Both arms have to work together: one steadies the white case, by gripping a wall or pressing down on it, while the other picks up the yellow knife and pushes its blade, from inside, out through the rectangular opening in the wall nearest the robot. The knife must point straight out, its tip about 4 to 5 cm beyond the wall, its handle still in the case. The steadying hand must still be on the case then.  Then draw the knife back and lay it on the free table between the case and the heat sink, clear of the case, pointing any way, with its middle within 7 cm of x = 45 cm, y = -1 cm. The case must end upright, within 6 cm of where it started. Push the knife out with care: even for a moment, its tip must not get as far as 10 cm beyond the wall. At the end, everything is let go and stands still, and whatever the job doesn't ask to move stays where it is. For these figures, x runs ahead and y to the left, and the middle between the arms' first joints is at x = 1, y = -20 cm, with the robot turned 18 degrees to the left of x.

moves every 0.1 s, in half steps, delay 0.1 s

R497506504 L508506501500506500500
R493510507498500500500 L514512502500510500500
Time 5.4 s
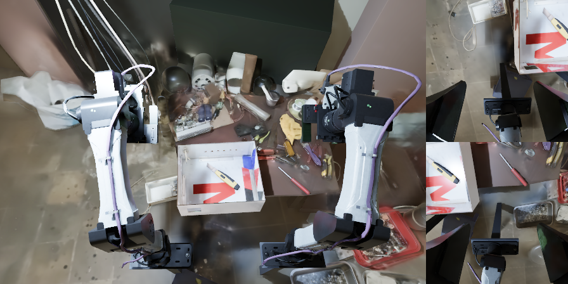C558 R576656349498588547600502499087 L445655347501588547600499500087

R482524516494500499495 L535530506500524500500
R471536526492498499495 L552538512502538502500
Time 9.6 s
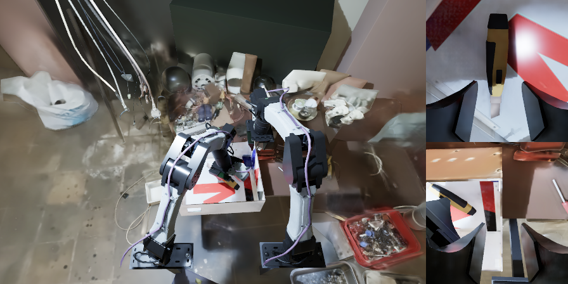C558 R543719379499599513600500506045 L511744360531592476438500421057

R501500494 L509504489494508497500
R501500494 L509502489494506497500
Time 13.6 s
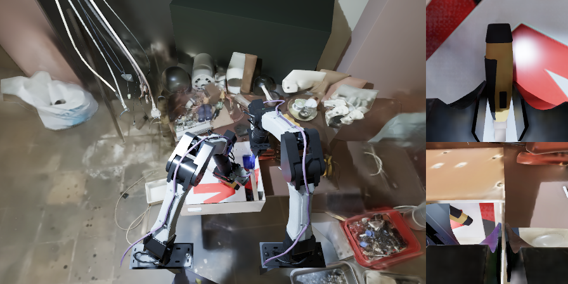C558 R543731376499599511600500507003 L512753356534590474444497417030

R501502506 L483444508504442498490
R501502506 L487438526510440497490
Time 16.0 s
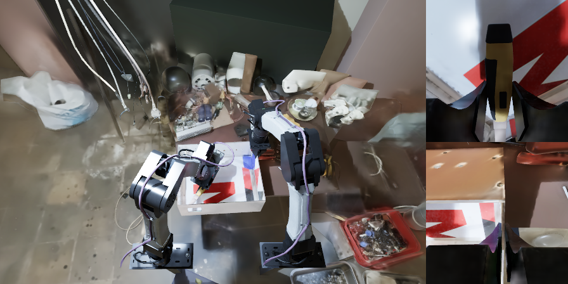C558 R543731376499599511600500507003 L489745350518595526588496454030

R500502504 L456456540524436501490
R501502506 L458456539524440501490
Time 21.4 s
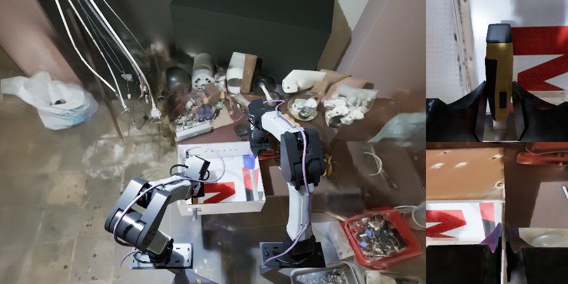C558 R543731376499599511600500507003 L479739340497590543600500506030

R498502504 L497502494
R498502504 L498502496
R500502504 L498502496
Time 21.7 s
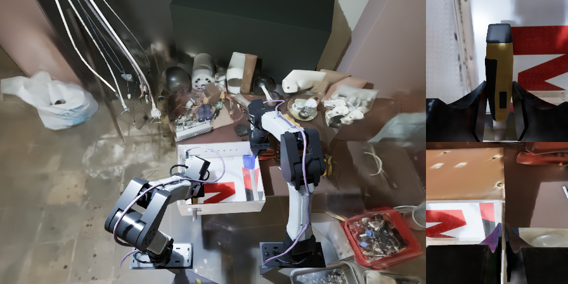C558 R543731376499599511600500507003 L479739339497590543600501506030

R500502504
R500502504
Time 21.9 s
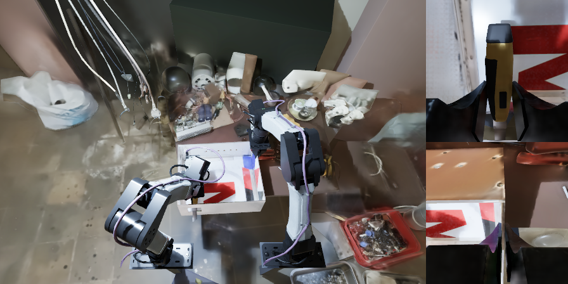C558 R543731376499599511600500507003 L479739339497591542600501506030

R498502504
R498502504
R498502504
R500502504 L500500518
R500502504 L498500534
R500502504 L500502563
R498502504 L501500591
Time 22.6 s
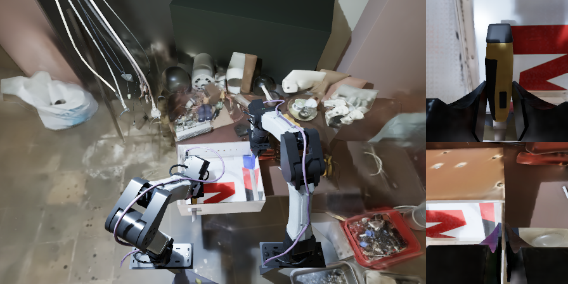C558 R543731376499599511600500507003 L478740341495591541600502507030

R498502504 L506498586
R498502504 L520482578502518496490
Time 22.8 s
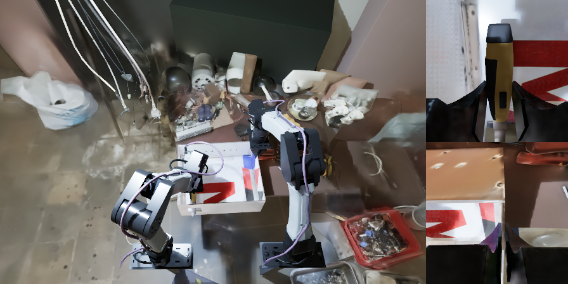C558 R543731376499599511600500507003 L477740348493591541600503509030

R500502504 L529468569501530494490
R498502504 L540448564499544494490
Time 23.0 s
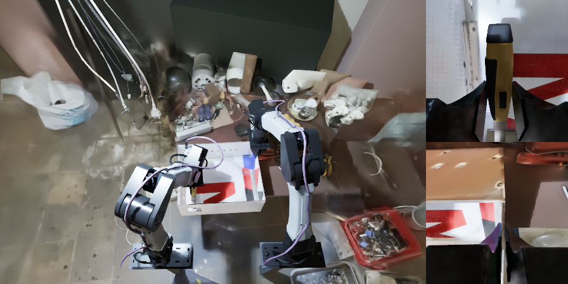C558 R543731376499599511600500507003 L478737352496590543600502505030

R498502504 L544438551498552496490
R498502504502500500540 L547434537494560499490
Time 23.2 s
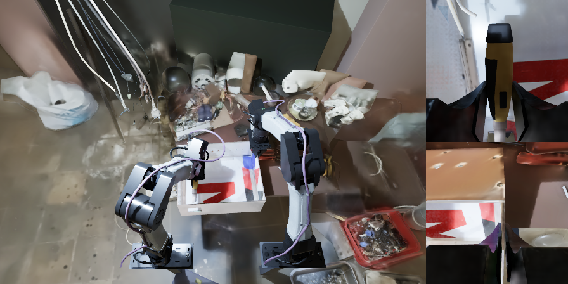C558 R543731376499599511600500507003 L481732358500589545600502495030

R500502504502502500540 L548432528492562499490
R500498500500500500530 L548430530494564497490
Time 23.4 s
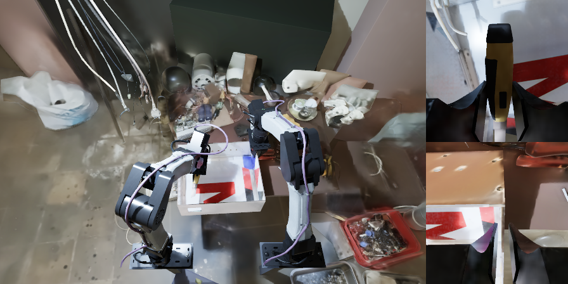C558 R543734378500599513600500506041 L483727360505590543598503482030

R499484494 L548432534494566497490
R501482490 L547444543496566498490
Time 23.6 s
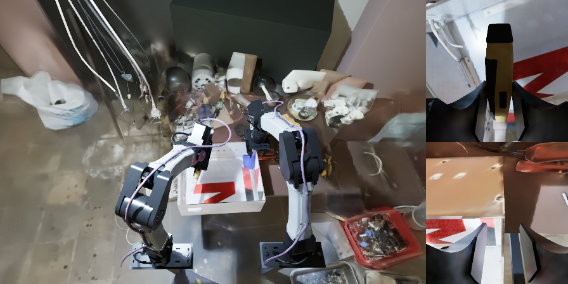C558 R543734378500599513600499506044 L486720364512590543595503469030

R499482492 L546458547496566500490
R499472492 L541480557498566504490
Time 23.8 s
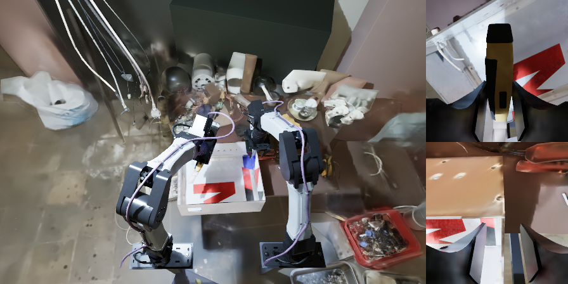C558 R543734378500599513600499506044 L489715368517589542589504455030

R499464492 L538492564501566506490
R499436494 L538498578505564507490
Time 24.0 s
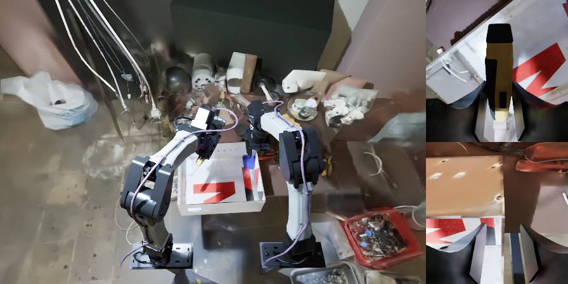C558 R543734378500599512600499506044 L492714372520590539582506443030

R500410496 L535498586509564505490
R506388497 L533500593511564505490
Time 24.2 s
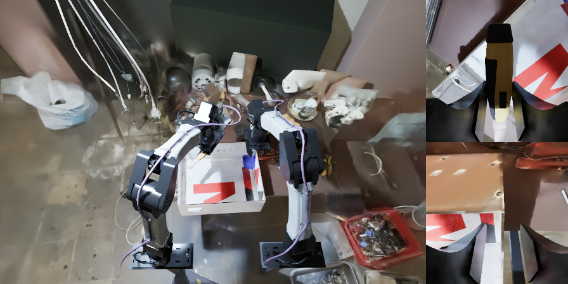C558 R543730378500599512600499506044 L494713379523590538573510432030

R513378492 L534500595513564505490
R533388486 L534502595513564505490
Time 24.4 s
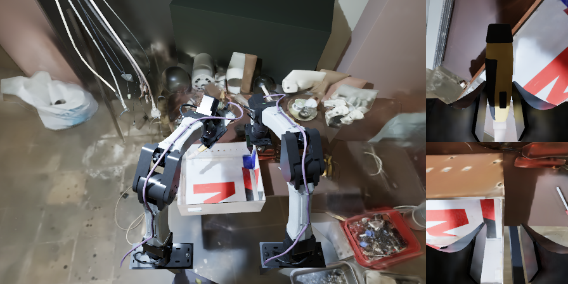C558 R543722380499599514600500507044 L496713386526589537563514423030

R554402481 L536504594511564505490
R549434476494500501500 L528506563506548501490
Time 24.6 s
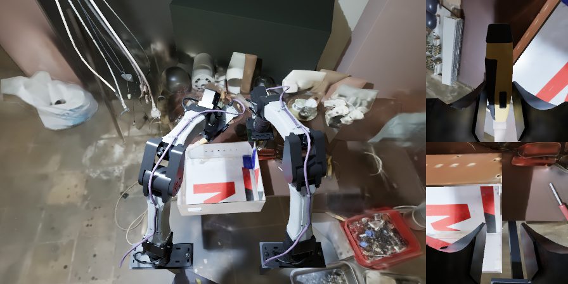C558 R546715381500599515600499506044 L498712393529589537551518416030

R554440477494500501500 L526510561506548501490
R554438479494496503500 L526512561504552503490
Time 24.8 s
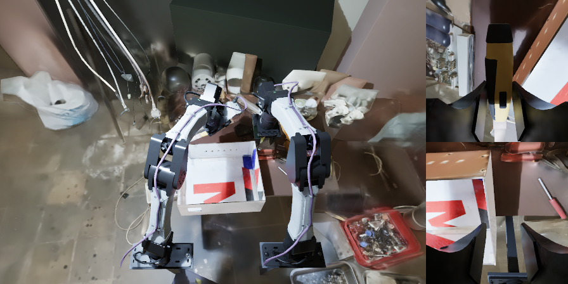C558 R551712380501599513600499504044 L499712397530588535543521412030

R553434486 L531526577506556501490
R553434490 L529546571502554502490
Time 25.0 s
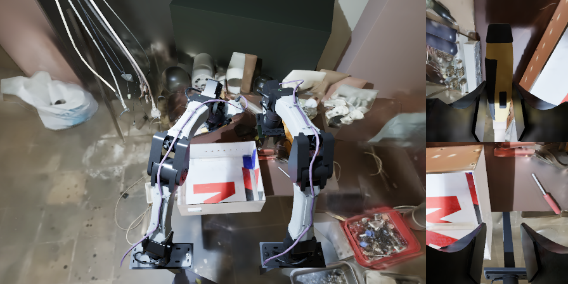C558 R555709381501599514600498505044 L501711405533588535532525409030

R534450482498496504500 L520580534490542497490
R516460480497494504500 L515598508479528494490
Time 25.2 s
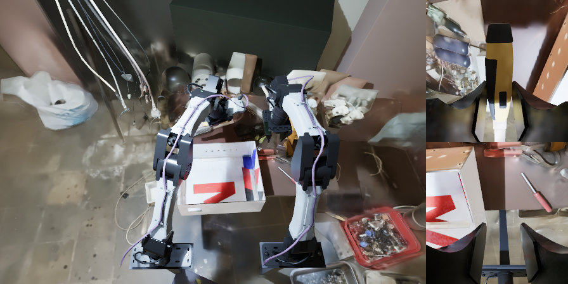C558 R560706381502599514600498504044 L502715410534588532522526406030

R504468481498494504500 L513610492473518491490
R500470486498496504500 L516582496478512489490
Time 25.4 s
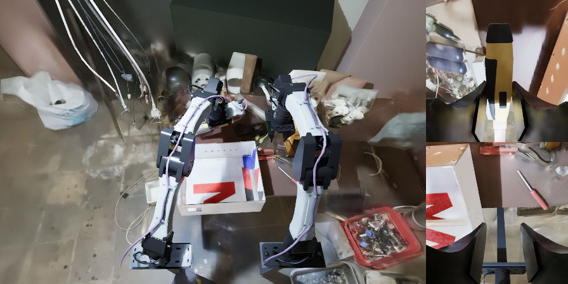C558 R561705381502599512600498505044 L502723408535591525518519404030

R499474488 L516578496480508486490
R499474488501498506500 L515580494480508486490
